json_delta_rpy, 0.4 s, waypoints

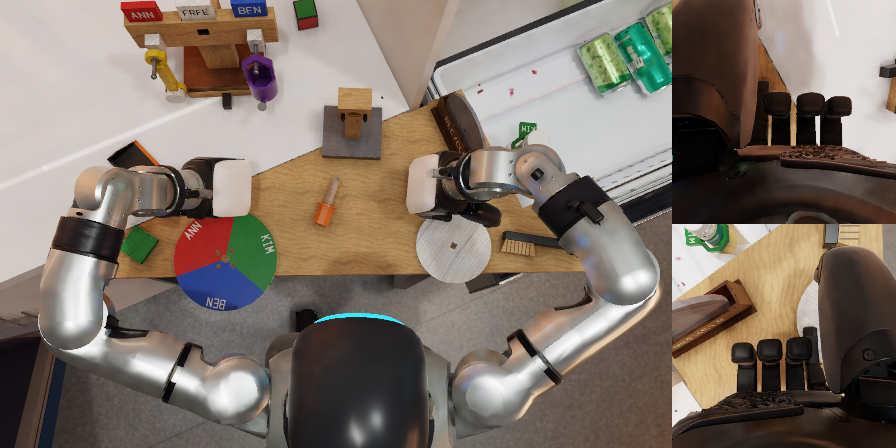R 242 -173 38, -48 -39 -79, 21 82 -53, 53, tips -66 66 189, -70 136 195, -56 85 122, -74 95 116, -93 101 109. L 270 237 27, 1 37 -93, -7 93 37, 52, tips -25 -60 199, -26 -132 205, -29 -83 134, -49 -87 131, -70 -93 128. Camera 81 27 878, 18 0 -98, -1 -100 0

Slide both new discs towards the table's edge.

{"right": {"position": {"x": 19.6, "y": -4.8, "z": -5.7}, "rotation": {"roll": 0.6, "pitch": -1.6, "yaw": -0.9}, "grip": 0.59, "thumb": {"thumb_x": 0.1, "thumb_y": 0.6, "thumb_z": -0.1}, "index": {"index_x": 0.0, "index_y": -0.1, "index_z": 0.0}}, "left": {"grip": 0.62, "thumb": {"thumb_x": 0.0, "thumb_y": -0.3, "thumb_z": -0.1}, "index": {"index_x": 0.0, "index_y": 0.5, "index_z": -0.1}}}
